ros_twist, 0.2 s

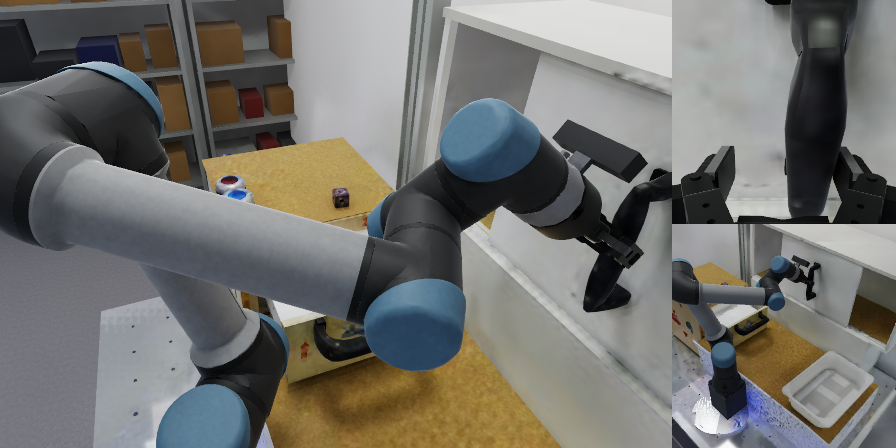R 528 -59 430, 79 0 -61, -1 -100 0, 58. Camera 40 -358 768, 30 77 -57, 93 -37 0

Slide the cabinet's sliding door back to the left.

twist: {linear: {x: -0.002, y: 0.051, z: 0.000}, angular: {x: 0.00, y: 0.00, z: 0.00}}
gripper: {position: 0.058}
